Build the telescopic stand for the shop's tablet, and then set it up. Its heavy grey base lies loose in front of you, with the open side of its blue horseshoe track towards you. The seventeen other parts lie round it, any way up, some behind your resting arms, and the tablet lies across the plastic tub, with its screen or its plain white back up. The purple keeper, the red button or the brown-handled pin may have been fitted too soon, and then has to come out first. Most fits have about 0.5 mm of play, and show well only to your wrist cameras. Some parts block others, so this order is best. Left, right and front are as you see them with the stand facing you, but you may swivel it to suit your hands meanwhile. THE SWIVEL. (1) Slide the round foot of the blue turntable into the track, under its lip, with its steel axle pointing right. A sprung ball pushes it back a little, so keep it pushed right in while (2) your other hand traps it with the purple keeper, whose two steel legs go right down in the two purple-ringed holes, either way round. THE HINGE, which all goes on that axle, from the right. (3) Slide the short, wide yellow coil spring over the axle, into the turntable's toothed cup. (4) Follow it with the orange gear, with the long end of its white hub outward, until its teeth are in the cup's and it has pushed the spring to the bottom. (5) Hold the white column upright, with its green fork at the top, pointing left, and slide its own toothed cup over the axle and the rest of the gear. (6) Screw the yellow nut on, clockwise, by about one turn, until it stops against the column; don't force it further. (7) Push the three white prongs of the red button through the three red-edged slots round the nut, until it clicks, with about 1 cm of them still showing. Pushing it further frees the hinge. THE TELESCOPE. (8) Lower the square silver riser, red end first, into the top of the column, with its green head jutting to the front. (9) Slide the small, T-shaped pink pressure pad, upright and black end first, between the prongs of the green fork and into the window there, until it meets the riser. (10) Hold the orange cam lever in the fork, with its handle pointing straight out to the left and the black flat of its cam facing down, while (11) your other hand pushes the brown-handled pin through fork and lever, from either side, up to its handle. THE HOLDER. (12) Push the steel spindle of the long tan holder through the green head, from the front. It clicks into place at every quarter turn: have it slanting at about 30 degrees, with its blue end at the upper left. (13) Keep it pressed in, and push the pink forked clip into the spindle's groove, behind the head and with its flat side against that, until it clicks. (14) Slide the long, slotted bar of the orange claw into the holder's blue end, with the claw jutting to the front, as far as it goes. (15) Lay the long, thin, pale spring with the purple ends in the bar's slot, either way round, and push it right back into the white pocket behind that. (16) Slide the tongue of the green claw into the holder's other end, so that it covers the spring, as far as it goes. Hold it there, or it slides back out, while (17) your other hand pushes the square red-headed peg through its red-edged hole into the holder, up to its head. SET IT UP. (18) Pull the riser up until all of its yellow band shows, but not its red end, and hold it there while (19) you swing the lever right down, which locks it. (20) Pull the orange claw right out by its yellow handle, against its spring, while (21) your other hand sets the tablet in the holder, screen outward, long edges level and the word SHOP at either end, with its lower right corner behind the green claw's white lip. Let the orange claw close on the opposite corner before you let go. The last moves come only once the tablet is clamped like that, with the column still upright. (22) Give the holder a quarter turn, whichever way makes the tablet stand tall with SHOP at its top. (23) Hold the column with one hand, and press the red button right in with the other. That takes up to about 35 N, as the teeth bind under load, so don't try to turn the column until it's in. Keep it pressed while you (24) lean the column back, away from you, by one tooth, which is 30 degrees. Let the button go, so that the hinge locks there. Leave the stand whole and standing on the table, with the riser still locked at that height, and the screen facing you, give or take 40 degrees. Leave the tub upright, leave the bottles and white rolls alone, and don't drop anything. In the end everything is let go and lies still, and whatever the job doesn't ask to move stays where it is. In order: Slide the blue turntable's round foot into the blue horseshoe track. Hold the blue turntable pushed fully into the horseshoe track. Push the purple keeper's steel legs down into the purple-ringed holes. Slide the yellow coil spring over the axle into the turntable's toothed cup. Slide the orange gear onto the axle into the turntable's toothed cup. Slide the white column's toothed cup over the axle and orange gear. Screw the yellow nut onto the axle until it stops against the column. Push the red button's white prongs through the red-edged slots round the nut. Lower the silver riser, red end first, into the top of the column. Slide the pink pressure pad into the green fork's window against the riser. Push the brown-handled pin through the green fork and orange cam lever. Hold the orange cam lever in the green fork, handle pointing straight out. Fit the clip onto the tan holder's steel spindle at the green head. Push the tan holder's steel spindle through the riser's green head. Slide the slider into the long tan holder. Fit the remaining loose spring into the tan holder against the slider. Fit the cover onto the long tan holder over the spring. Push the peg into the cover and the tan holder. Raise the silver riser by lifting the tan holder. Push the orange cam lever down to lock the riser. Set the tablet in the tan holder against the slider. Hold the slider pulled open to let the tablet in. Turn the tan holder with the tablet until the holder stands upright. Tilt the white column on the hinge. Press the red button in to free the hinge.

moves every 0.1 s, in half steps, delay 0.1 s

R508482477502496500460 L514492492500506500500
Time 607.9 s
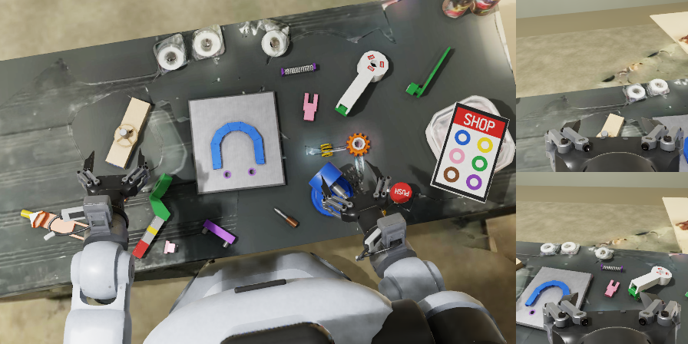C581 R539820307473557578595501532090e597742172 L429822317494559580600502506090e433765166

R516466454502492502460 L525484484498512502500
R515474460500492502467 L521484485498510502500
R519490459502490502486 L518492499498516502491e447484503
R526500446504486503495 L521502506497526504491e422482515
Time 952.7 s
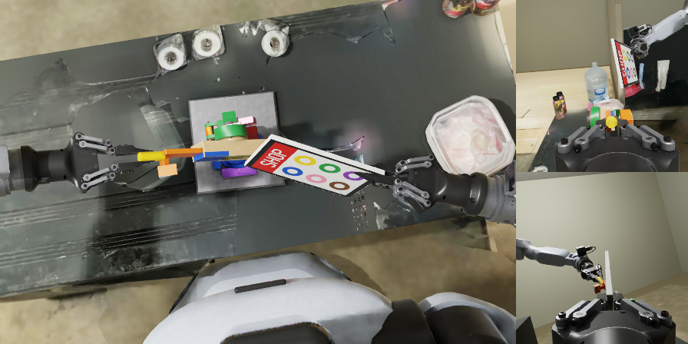C581 R534755294402494518516524596008e634719206 L456762301594530515515504401015e365703209

R444518495513484486493 L500494502
R444518495515484486493 L500494500
R438526495515482484493 L500494500
R446518497514484488493 L500494502
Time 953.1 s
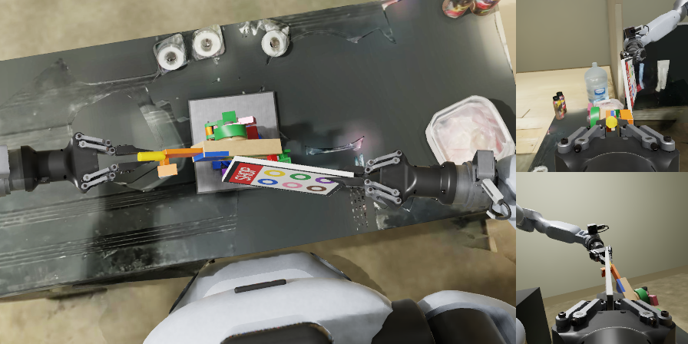C581 R523761293400505506507513599008e637720218 L456762301594530515515504401015e365703209

R446520495514484488493 L500494502
R440526496515482486493 L500494500
R447518499512484488493 L500494500
R453512502510488491493 L500494502
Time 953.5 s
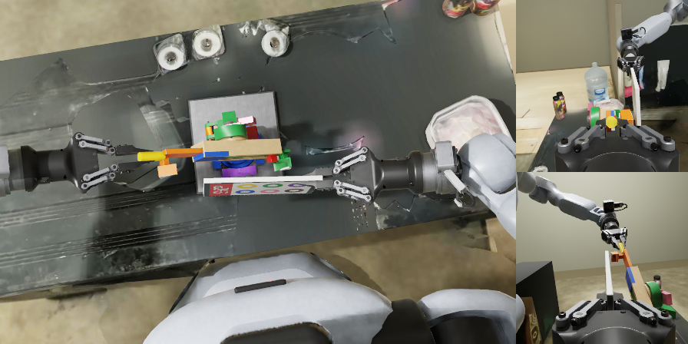C581 R512768292402517495495504600008e637724229 L456762301594530515515504401015e365703209

R459510501509490493493 L500494502
R464506500509492495493 L500494500
R469504501507494495493 L500494500
R482498501 L500494502
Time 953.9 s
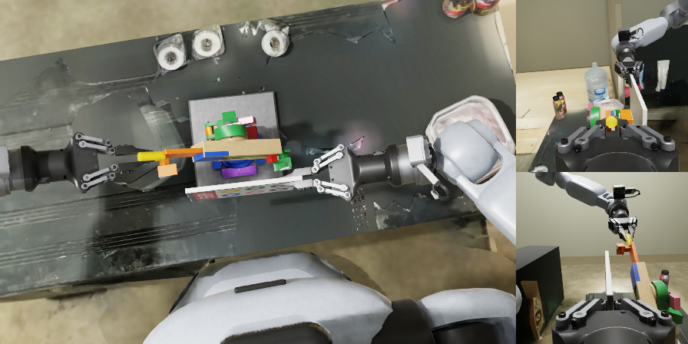C581 R504772292404524489488499599008e634732235 L456762301594530515515504401015e365703209

R485496506502498500493 L500494502
R486498508502498500493 L500494500
R486498512 L500494500
R486500512502498500493 L500494502
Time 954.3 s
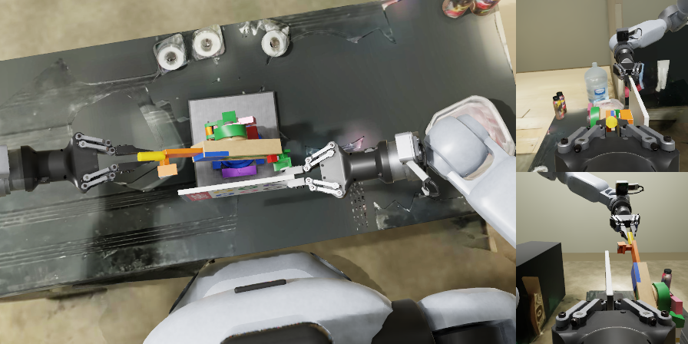C581 R502772293404525488487498599008e632735237 L456762301594530515515504401015e365703209

R486502510 L500494502
R486500510504498501493 L500494500
R489498506 L500494500
R493494505 L500494500
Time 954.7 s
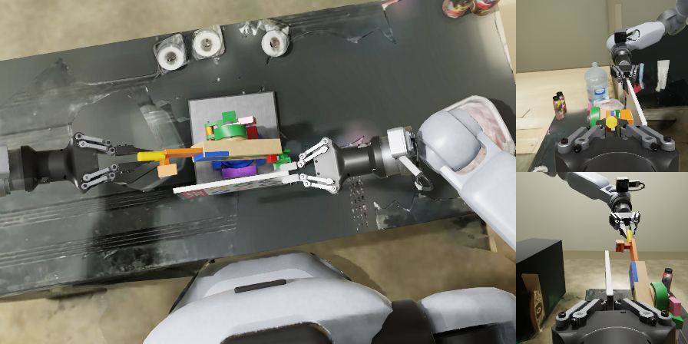C581 R500774294404526487485497599008e630738238 L456762301594530515515504401015e365703209

R497496504 L500494500
R498496502 L500494500
R498494502 L500494502
R498494502 L502494502
R498494502 L502494500
R496494501 L502494500
R496494501 L500494502
R498496502 L500494502
R498496500 L502494502
R498496500 L502494500
R498496500 L502494500
R498496500 L500494502
R496494511499500504493 L500494502
R496494524497500508493 L502494502
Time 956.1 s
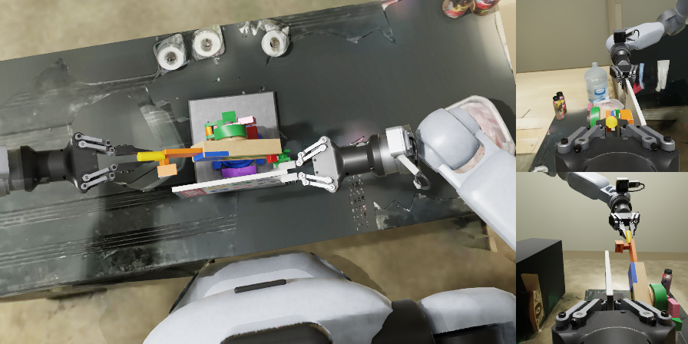C581 R500773295404525486485496599008e629740239 L456762301594530515515504401015e365702209

R497498530497500506493 L502494500
R498500526 L502494500
R496498524 L500494502
R496500522 L500494502
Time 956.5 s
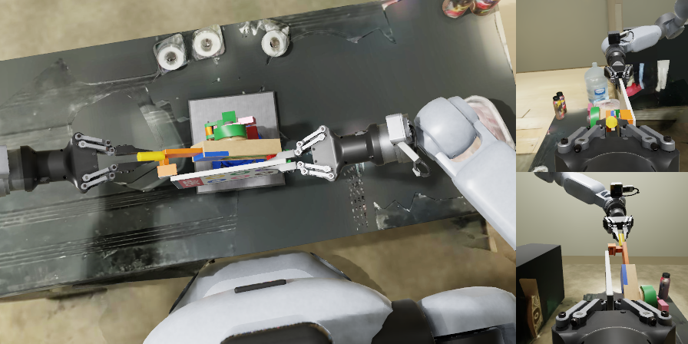C581 R499773300404523486485497599008e627743241 L456762301594530515515504401015e365702209

R502502514 L502494502
R509506508 L502494500
R511508504 L502494500
R513508504 L500494502
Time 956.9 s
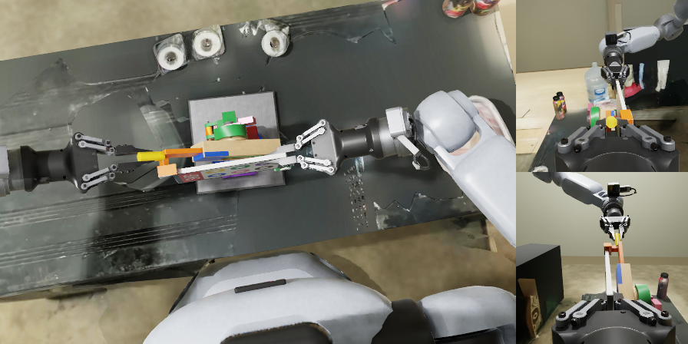C581 R500773301404523486485497599008e626744242 L456762301594530515515504401015e365702209

R513508504 L500494502
R515508505 L502494502
R510506504 L502494502
R506502503 L502494502
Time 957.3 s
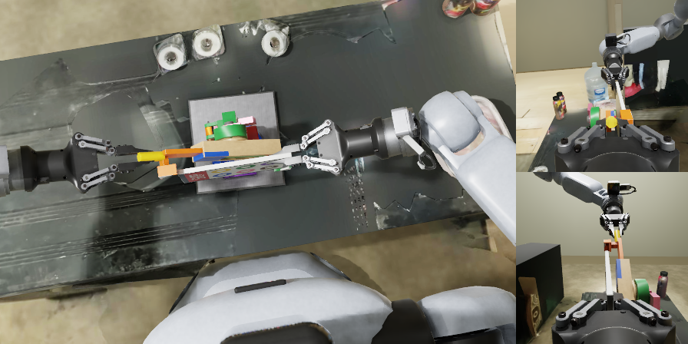C581 R502775302404523486485497599008e626744242 L456762301594530515514504401015e365702209

L500494502
L500494502
L502494502
L502494502
L502494502
L500496502
L500496502
L502494502
L502494502
L500494502
L500496502
L510500504
L517506505
L524510504
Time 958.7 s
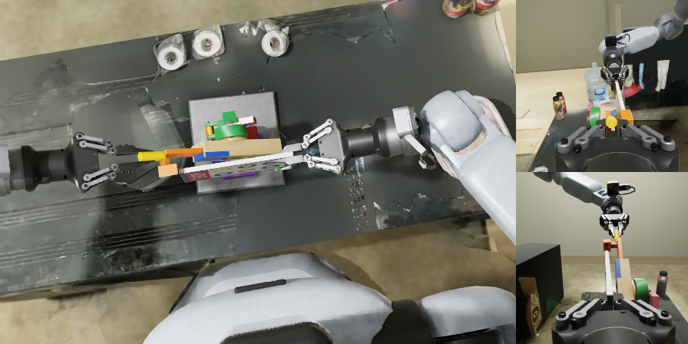C581 R502775302404523486485497599008e627743242 L458763301594530515514505401015e365703209

L524512504
L516508503
L514506502
L516508503
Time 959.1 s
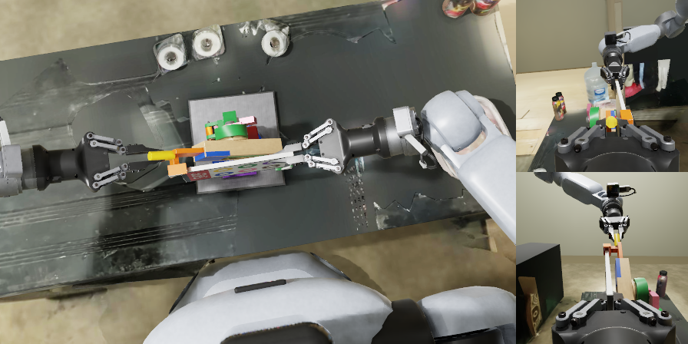C581 R502775302404523486485497599008e627743242 L460764302594530515514505401015e365705211

L516508503
L516508503
L516508503
L516508503
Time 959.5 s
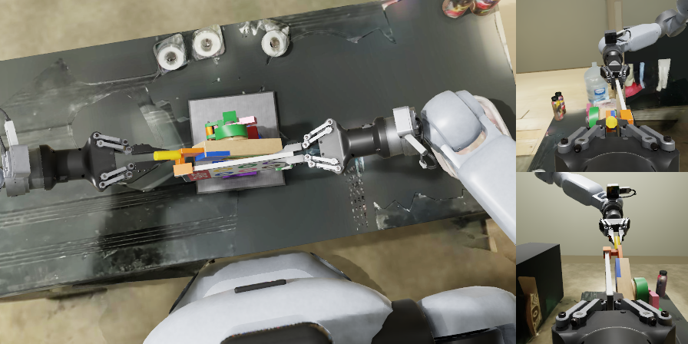C581 R502775302404523486485497599008e627743242 L463766302594530515514505401015e366706212

L512506502
L510504502
R496498497 L508502501
R496498497 L508502501
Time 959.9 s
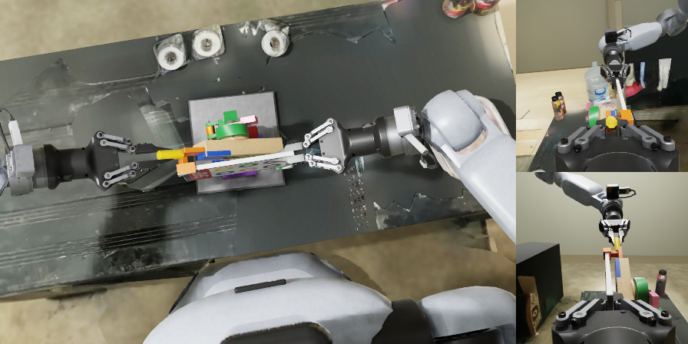C581 R503775303404523486485497599008e627743242 L464767303594530515515505401015e366706212

R496498497 L508502499
R496498497 L508502499
R496498497 L508502499
R496498497 L508502499
R496498497 L508502499
R496498497 L508502499
R496498497 L508502499
R496498497 L508500499
R496498497 L508500499
R496498497 L508500499
R496498497 L508500499498500500514
R496498497 L508500499498500500512
R496498497 L506500499500500498509
hold
L500504498
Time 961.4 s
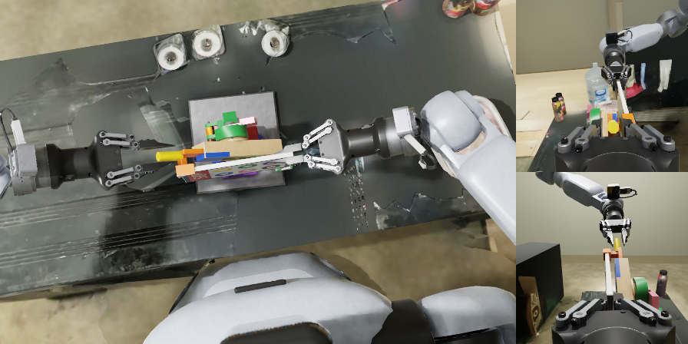C581 R502775302404523486485497599008e627743242 L465766303594529516515505401025e366707213

L500506498
L500504498
R500498500500500502514 L496504497
R500498500500500502512 L494504499498502502500
R528496505500502500509 L496504499
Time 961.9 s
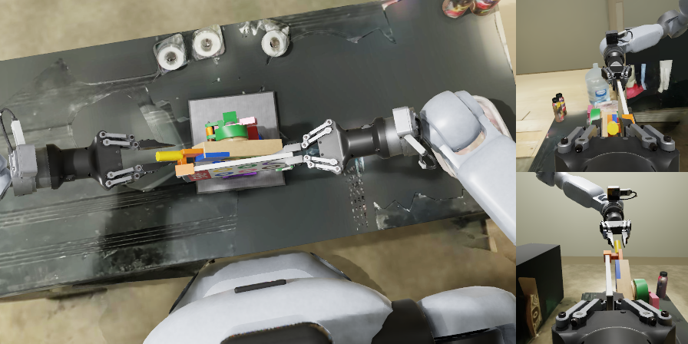C581 R502774302403522486485497599013e627743242 L465766303594529515515505401025e366707213

R553494509 L498504502
R571494514
R571494514
R569516522497504495481
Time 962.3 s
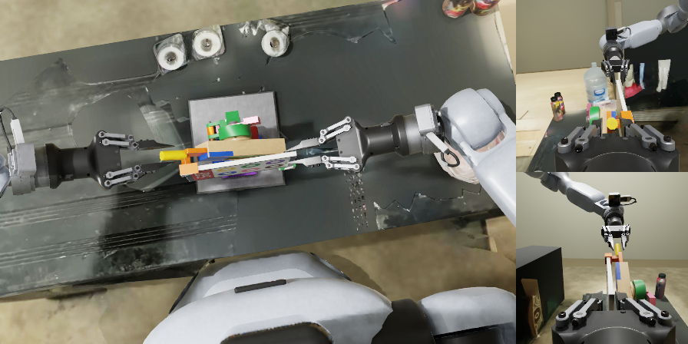C581 R513771303403521486485497599018e630737240 L464767303594529515514505401025e366707213

R566538530495504495481e513472506
R543532524495504495490e510478512
R530544523497504495500
R528558527
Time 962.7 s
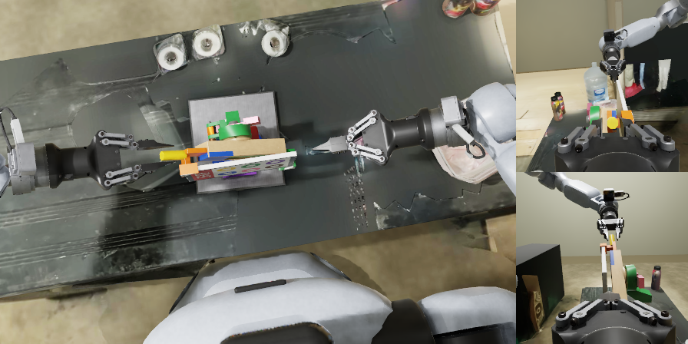C581 R521776307403522487487499599000e632735241 L464767303594530515514504401025e366707213

R533572532496504497500
R527572533494506497500e486520524
R523574532495504495500e485518528
R521576532497504495500
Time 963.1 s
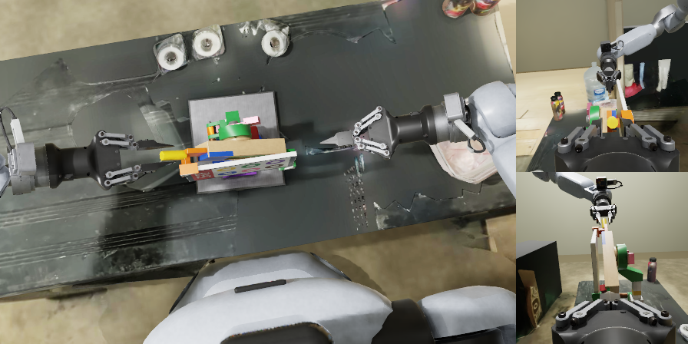C581 R525788312403522488488501599000e629739244 L464767303594530515514504401025e366707213

R515548521
R507550517
R500562522496502497500e479520531
R496576526494504497500e473524538
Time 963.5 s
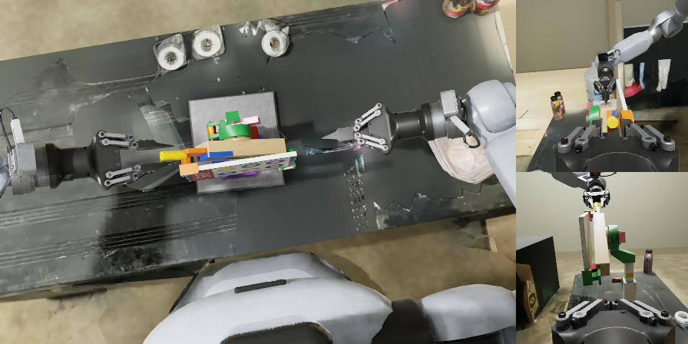C581 R526799316403523489489502599000e625745247 L464767303594530515514504401025e366707213

R503550519
R495550515
R486562520496502497500
R479572519494502497500e466528535
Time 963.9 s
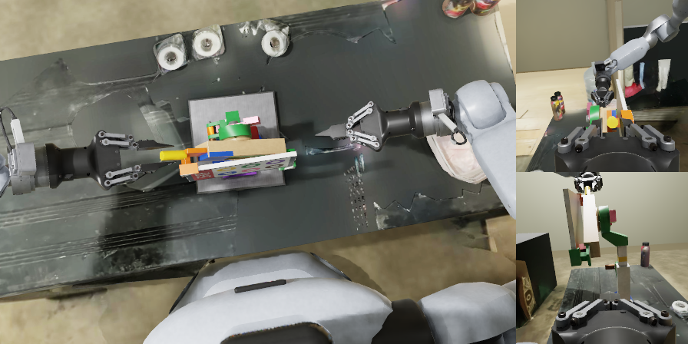C581 R523811320403523490491504599000e619749253 L464767303594530515514504401025e366707213

R492548513e485504528
R489546514497504495500
R479558517
R469568515
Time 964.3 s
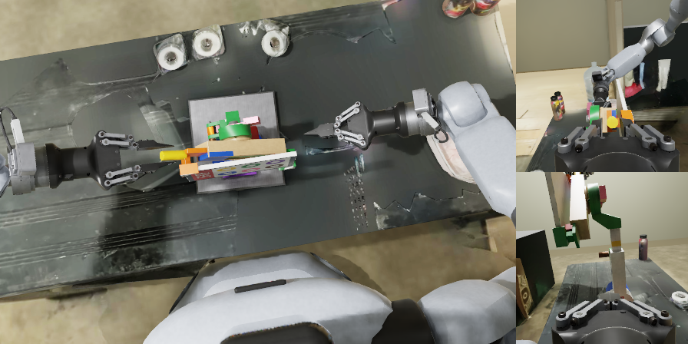C581 R518821323403524491492506600000e613754258 L464767303594530515514504401025e366707213

R486546510496502497500
R488546512496504497500
R479558515496504497500e465516528
R465566512e452520534
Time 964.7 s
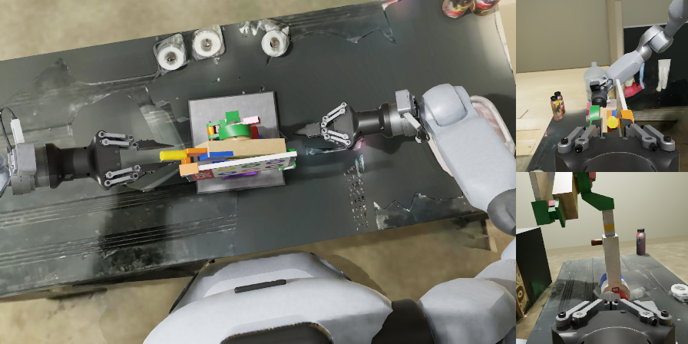C581 R513829325403524492493507600000e606759262 L464767303594530515514504401025e366707213

R486544508
R490538509497502495500
R488540510497504495500
R479538506
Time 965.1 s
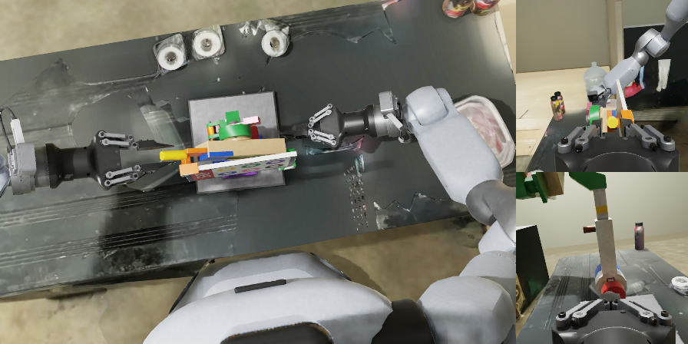C581 R507838327403524492494509599000e598762267 L464767303594530515514504401025e366707213

R487534506
R499522506
R498516502496502497500
R494516499
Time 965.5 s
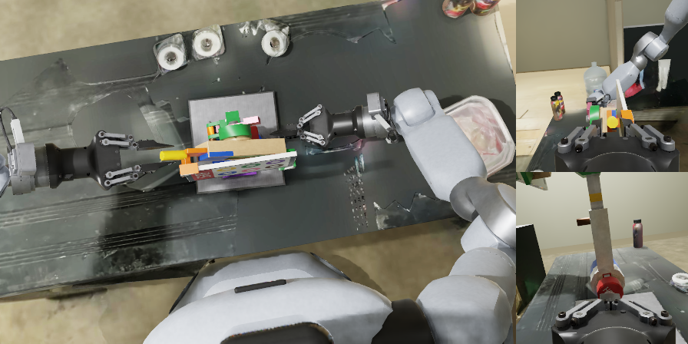C581 R504842328403524493495510599000e593764269 L464767303594530515514504401025e366707213

R490516498
R492514501
R496512501499502496500e501496506
R494512501e501496506
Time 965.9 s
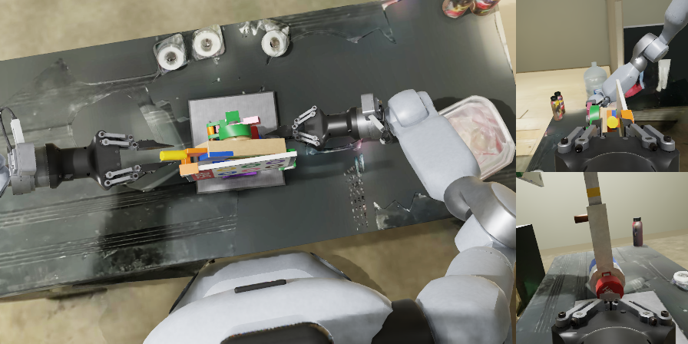C581 R501843328403525493496511599000e591765269 L464767303594530515514504401025e366707213

R496512497
R502510502
R504508501
R508506501
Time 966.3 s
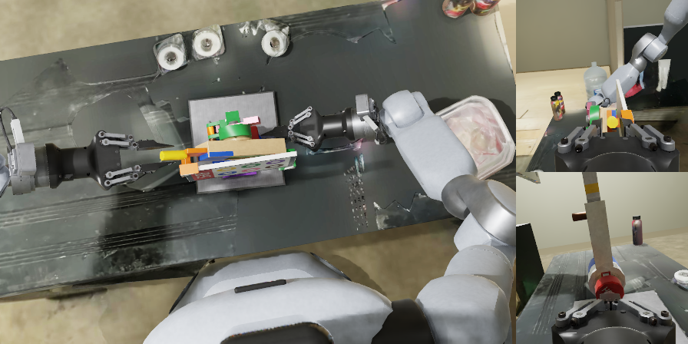C581 R499844328403525493496511599000e591765270 L464767303594530515514504401025e366707213

R506506499
R506506499
R508506499
R508506499
R508506499
R508506499
R508506499
R508506499
R506506499
R504504501
R502502498
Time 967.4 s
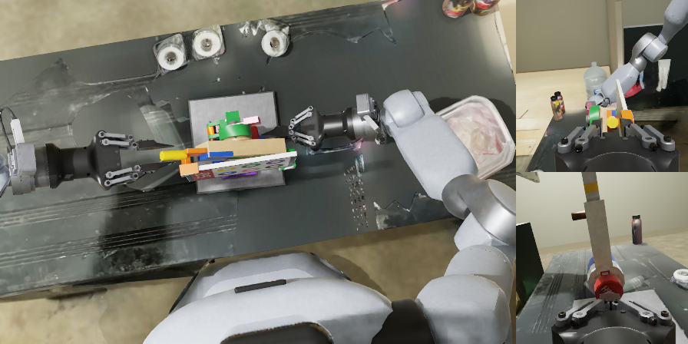C581 R500844328404526494496511599000e591765270 L464767303594530515514504401025e366707213

R502502498
R502502498
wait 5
L502502498
L506504499
L506502499500500498475
L505500497500500498475
L502500498500500498485
L502500500500500500487
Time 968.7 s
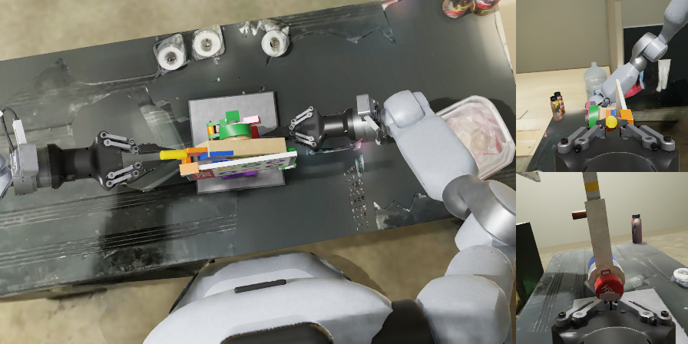C581 R500844328404526494496511599000e591765270 L465767303594529515514504401015e366707213

L502500500500500500487
L502498500500500500487
L520478501499500508490
L538458502497500516490
L554446503501500520490
